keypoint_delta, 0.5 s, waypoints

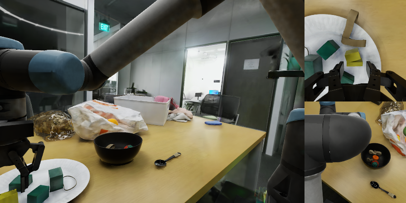R -293 240 288, 0 100 0, -75 0 -66, 44. Camera 276, 1 12 99, 100 -7 0

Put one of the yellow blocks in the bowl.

R501501500484499485515499515
